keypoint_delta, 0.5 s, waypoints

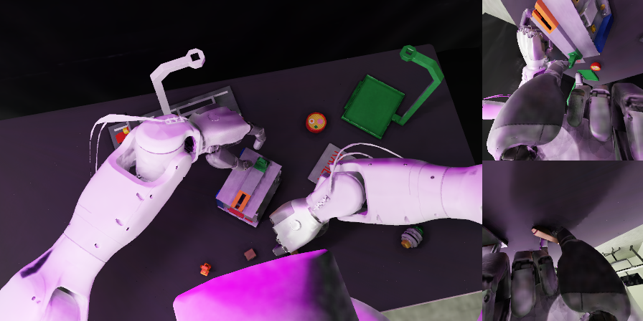R 109 1050 140, -3 100 -1, 97 4 24, 15, tips -46 -82 198, -44 -104 196, -28 -77 98, -6 -78 91, 12 -85 82. L 22 898 291, 43 89 -16, 40 -3 91, 27, tips -47 79 196, -46 113 195, -26 79 99, -6 81 93, 13 87 83. Camera 1059, 0 96 30, 100 0 0

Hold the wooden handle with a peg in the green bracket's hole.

R498492500515501504485499496 L495501499506497511506499501t500501500i500499500
